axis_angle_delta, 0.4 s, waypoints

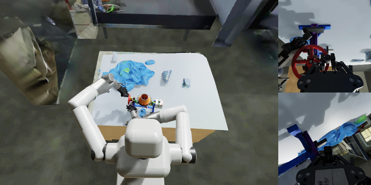R 444 106 66, 78 27 -57, 4 89 46, 0. L 504 133 151, -5 -50 -86, 99 -11 0, 13. Camera -122 19 1243, 51 1 -86, 3 -100 1

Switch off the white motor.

right position: -3.4 -1.3 2.6; rotation: -0.72 0.33 0.60 1.7
left position: 0.0 0.0 0.0; gripper: 0.2
